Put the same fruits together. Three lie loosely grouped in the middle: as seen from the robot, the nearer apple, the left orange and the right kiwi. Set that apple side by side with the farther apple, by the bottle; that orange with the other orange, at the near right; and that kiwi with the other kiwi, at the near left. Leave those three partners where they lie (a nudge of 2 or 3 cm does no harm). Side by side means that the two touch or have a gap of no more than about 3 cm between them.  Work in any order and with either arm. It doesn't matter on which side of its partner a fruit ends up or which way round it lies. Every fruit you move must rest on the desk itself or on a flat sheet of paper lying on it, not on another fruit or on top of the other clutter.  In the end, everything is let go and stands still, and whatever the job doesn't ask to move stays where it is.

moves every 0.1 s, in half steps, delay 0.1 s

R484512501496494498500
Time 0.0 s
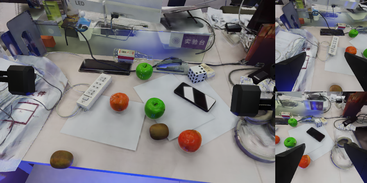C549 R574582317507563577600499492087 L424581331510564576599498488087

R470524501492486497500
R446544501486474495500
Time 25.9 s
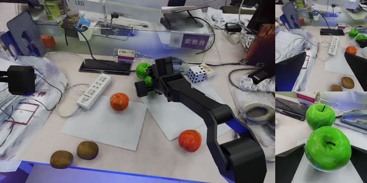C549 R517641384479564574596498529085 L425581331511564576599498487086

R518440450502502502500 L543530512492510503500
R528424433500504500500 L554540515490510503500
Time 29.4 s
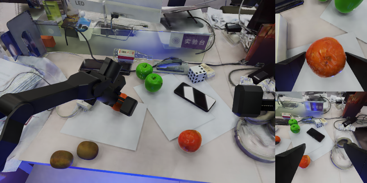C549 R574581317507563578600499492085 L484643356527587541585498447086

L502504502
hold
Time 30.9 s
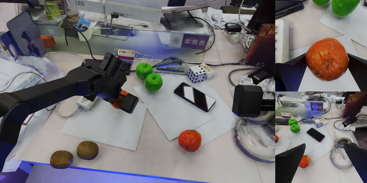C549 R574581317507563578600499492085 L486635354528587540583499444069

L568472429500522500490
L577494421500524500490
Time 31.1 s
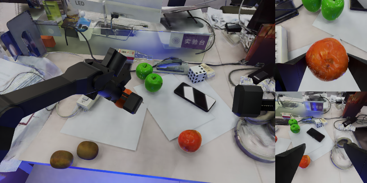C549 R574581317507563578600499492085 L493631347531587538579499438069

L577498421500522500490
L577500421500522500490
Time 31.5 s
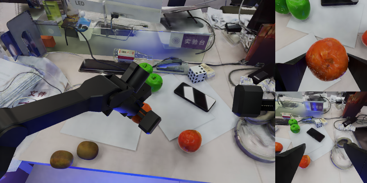C549 R574581317507563578600499492085 L506631332536587533569498427069

L577498419500522498490
L566502428500518500490
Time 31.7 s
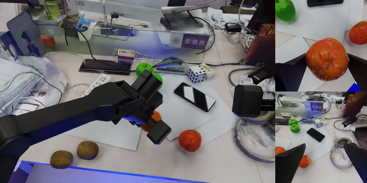C549 R574581317507563578600499492085 L514631324539587530563498422069

L559500440500516500490
L541502460498512500490
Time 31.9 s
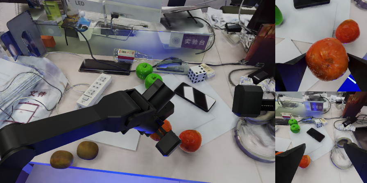C549 R574581317507563578600499492085 L522631316541587527557498418069

L526498476500508500490
L511498489
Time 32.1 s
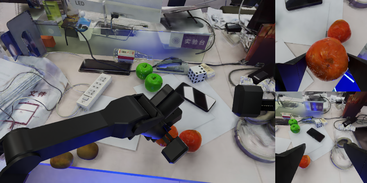C549 R574581317507563578600499492085 L524631313542587525555498416069

L504500496
hold
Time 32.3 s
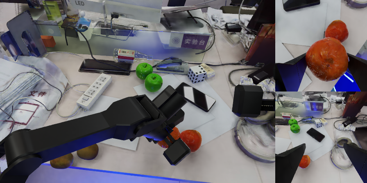C549 R574581317507563578600499492085 L525630312542587525554498416069

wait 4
L502524504
L505548506
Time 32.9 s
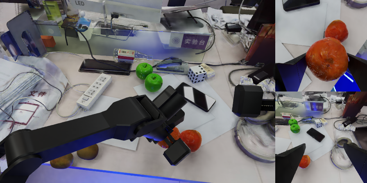C549 R574581317507563578600499492085 L525631312542587525554498416069

L502562504
L502560502
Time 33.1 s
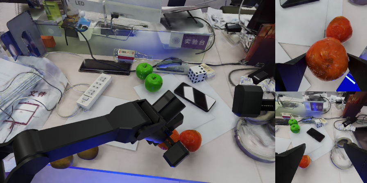C549 R574581317507563578600499492085 L525637313542587525554498416069

L502542500
L502524500
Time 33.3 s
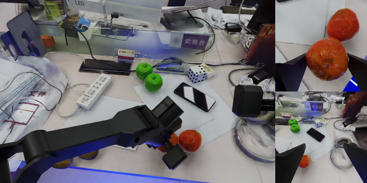C549 R574581317507563578600499492085 L525643313542587525554498416069

L500510500
L498506500
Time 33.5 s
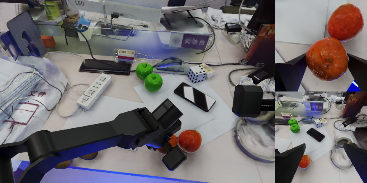C549 R574581317507563578600499492085 L525644313542587525554498416069

hold
hold
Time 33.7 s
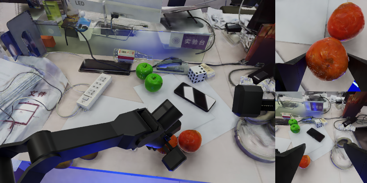C549 R574581317507562578600499492085 L525644313542587525554498416069

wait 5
L500500500500498500517
L500500500500500498517
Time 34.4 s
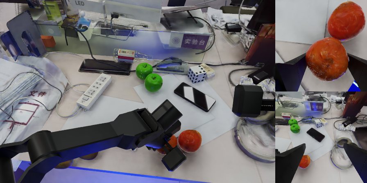C549 R574581317507562578600499492085 L525644313542587525554498416070

L500498498500500498516
hold
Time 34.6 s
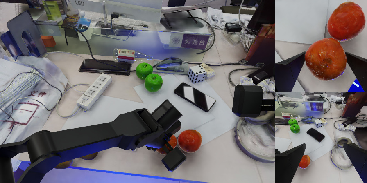C549 R574581317507562578600499492085 L525644313542587525554498416086

L496486496
L489470493
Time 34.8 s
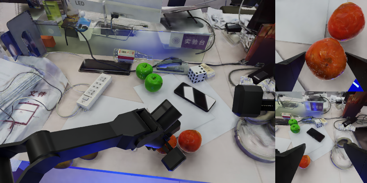C549 R574581317507562578600499492085 L525644313542587525554498416085

L479446488
L472428482
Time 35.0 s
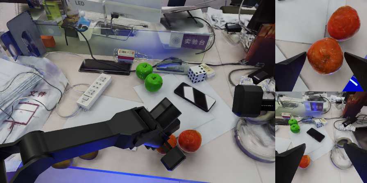C549 R574581317507562578600499492085 L523639312543587525554498416085

L459414474505500491500
L451406466511500485500
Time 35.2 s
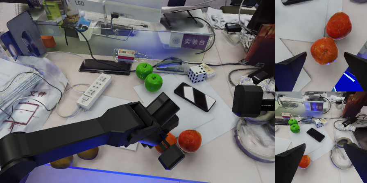C549 R574581317507562578600499492085 L520630309544586526554498416085

L451418466511500485500
L455434472509500487500
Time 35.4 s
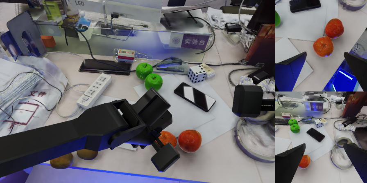C549 R574581317507563578600499492085 L516623307548583529554498416085

L470458479505500491500
L481474486
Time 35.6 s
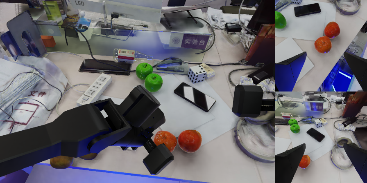C549 R574581317507563578600499492085 L512615304552580531554498416085

L491488493
L496496498
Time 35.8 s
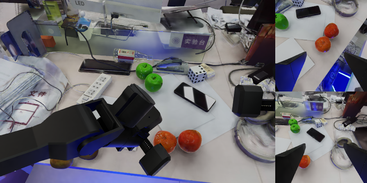C549 R574581317507563578600499493085 L510614303552579532554498416085

hold
hold
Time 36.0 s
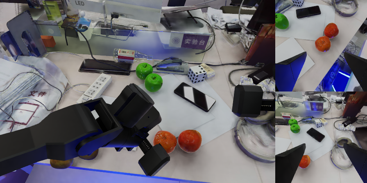C549 R574581317507563578600499493085 L510614303552579532554498416085

hold
hold
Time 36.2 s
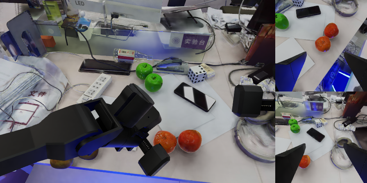C549 R574581317507563578600499493085 L510614303552579532554498416085

hold
hold
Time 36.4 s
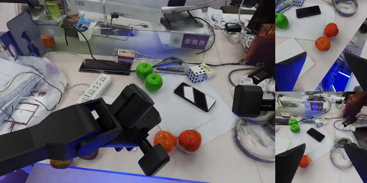C549 R574581317507563578600499493085 L510614303552579532554498416085

hold
hold
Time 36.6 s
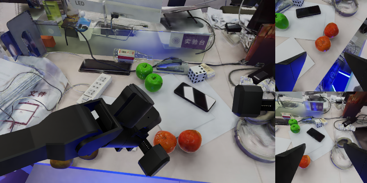C549 R574581317507563578600499493085 L510614303552579532554498416085

hold
hold
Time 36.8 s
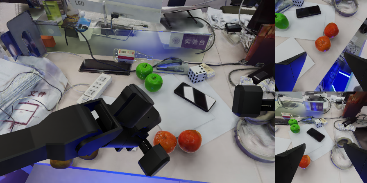C549 R574581317507563578600499493085 L510614303552579532554498416085

hold
hold
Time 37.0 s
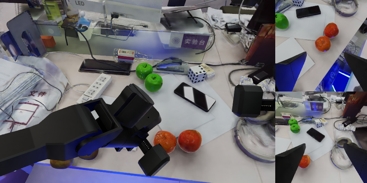C549 R574581317507563578600499493085 L510614303552579532554498416085

done
